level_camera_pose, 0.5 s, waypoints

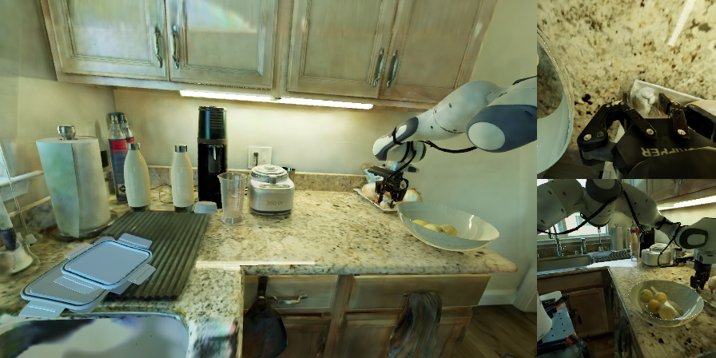R 586 383 928, 0 100 -1, -41 1 91, 56. Camera 427, 2 31 95, 100 -7 0
R647596482500600499459501591056

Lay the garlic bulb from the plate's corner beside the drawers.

R647596483500600500458500591012
